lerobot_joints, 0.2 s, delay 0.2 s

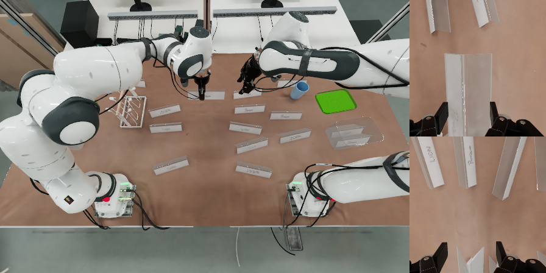R joints 18 1 15 -122 21 131 111, 459 -152 276, 0 31 -95, -100 -2 0, 69. L joints -42 26 -6 -93 3 119 -138, 469 40 207, 0 1 -100, 100 -1 0, 61. Camera -53 22 936, 35 1 -94, -1 -100 -1
{"right_j1.pos": 18.3, "right_j2.pos": 0.6, "right_j3.pos": 15.0, "right_j4.pos": -121.5, "right_j5.pos": 20.5, "right_j6.pos": 131.1, "right_j7.pos": 110.6, "right_grip.pos": 78, "left_j1.pos": -42.3, "left_j2.pos": 26.3, "left_j3.pos": -5.8, "left_j4.pos": -92.7, "left_j5.pos": 3.1, "left_j6.pos": 118.7, "left_j7.pos": -137.8, "left_grip.pos": 68}

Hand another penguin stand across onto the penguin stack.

{"right_j1.pos": 21.3, "right_j2.pos": 7.7, "right_j3.pos": 16.6, "right_j4.pos": -113.3, "right_j5.pos": 16.0, "right_j6.pos": 131.5, "right_j7.pos": 119.5, "right_grip.pos": 78, "left_j1.pos": -42.3, "left_j2.pos": 26.3, "left_j3.pos": -5.7, "left_j4.pos": -92.7, "left_j5.pos": 3.1, "left_j6.pos": 118.7, "left_j7.pos": -137.8, "left_grip.pos": 22}
